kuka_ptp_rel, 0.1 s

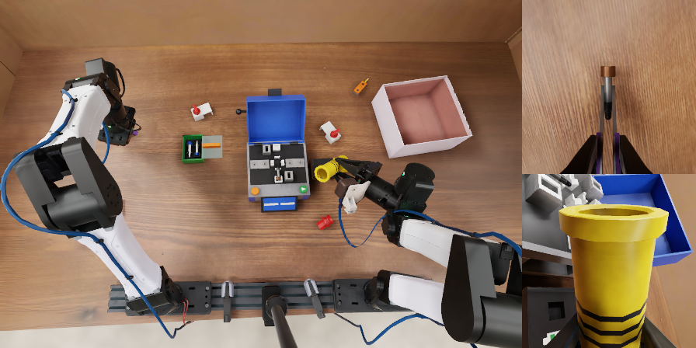R joints -10 86 14 41 -53 -81, 303 -167 94, 65 70 -30, 58 -20 79, 34. L joints 14 124 95 -55 -15 -65, 412 401 57, 4 27 -96, 99 -15 0, 15. Camera 63 31 787, 31 -1 -95, -1 -100 0

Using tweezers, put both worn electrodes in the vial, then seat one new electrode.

R: GRIP(21.7)
L: PTP_REL {A1 -0.04, A2 -0.09, A3 -0.19, A4 0.16, A5 0.02, A6 -0.06}
L: GRIP(11.8)
